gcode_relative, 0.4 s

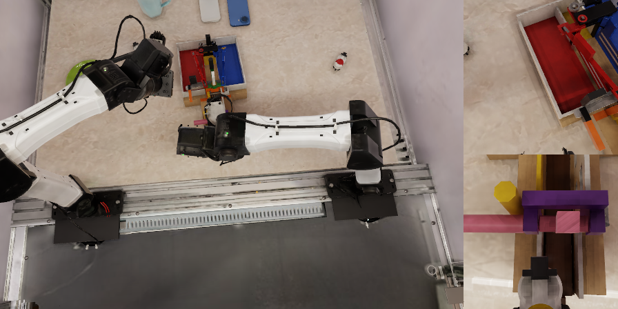R 131 8 132, 43 10 -90, 11 -99 -6, 26. L 294 141 182, 57 -15 -81, -25 -97 0, 28. Camera -143 -11 912, 28 -2 -96, -8 -100 0

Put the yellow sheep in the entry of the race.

T1 G91 G1 X-0.4 Y-0.8 Z-1.6 A0.0 B0.0 C0.0 S13.8
